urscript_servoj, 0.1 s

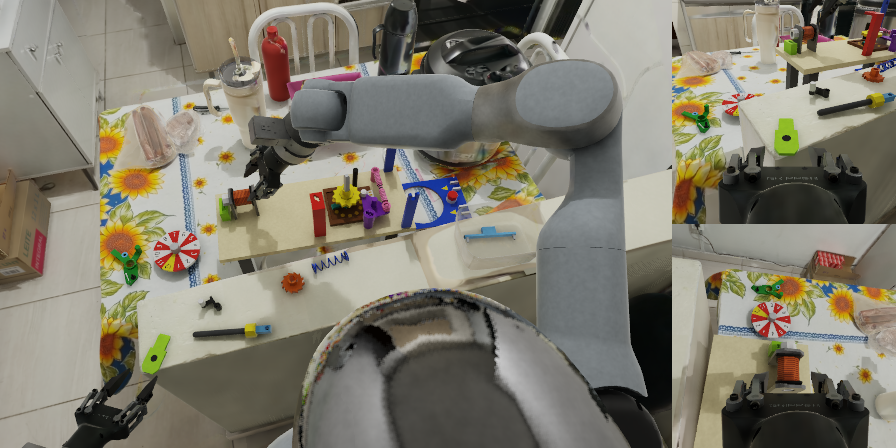R joints -133 -75 86 81 77 -24 -28, 587 90 270, 26 50 -83, 96 -6 27, 52. L joints 149 -55 -82 -128 -45 5 34, 279 347 180, 76 -41 -51, -47 -88 2, 54. Camera 4 48 1019, 51 -13 -85, -25 -97 0
servoj([-2.3191, -1.3092, 1.4942, 1.4067, 1.3353, -0.4170, -0.4862]) # right
rq_move(126) # right
servoj([2.6079, -0.9683, -1.4253, -2.2277, -0.7891, 0.0926, 0.5869]) # left
rq_move(120) # left

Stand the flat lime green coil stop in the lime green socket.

rq_move(124) # right
servoj([2.5606, -0.9183, -1.3651, -2.2166, -0.7774, 0.1088, 0.5357]) # left
rq_move(119) # left
